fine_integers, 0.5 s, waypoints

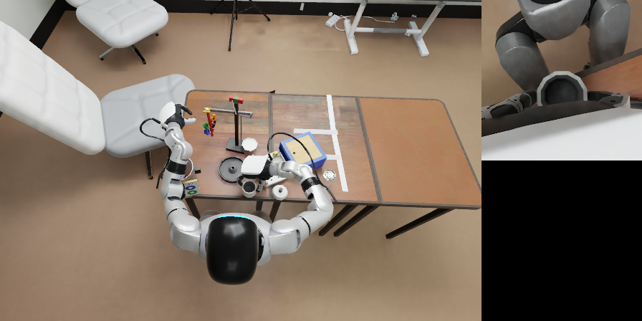R 267 -45 61, -39 15 -91, 36 93 -1, 59, tips -20 98 174, -21 170 178, -20 111 95, -39 113 88, -57 125 83. L 495 195 223, 47 -60 -65, 81 58 6, 19, tips 5 119 168, 5 150 170, 13 112 98, 34 115 95, 53 125 92. Camera -173 -20 1067, 49 1 -87, 4 -100 0
26727,-4511,6060,-5032,-26659,-1004,5865,-2034,9781,17374,-2059,17047,17759,-1986,11128,9454,-3946,11348,8843,-5740,12492,8346,49542,19533,22340,10880,20431,-4273,1881,524,11948,16782,493,15011,17036,1341,11225,9763,3369,11454,9476,5300,12456,9203

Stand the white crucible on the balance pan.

28001,-3117,11947,-7137,-26173,-1932,4633,-2035,9743,17379,-2059,17049,17760,-1985,11129,9453,-3945,11349,8842,-5736,12496,8334,49438,19619,22780,10898,20225,-4512,2624,523,11973,16770,492,14987,17026,1341,11225,9762,3368,11456,9472,5299,12456,9202
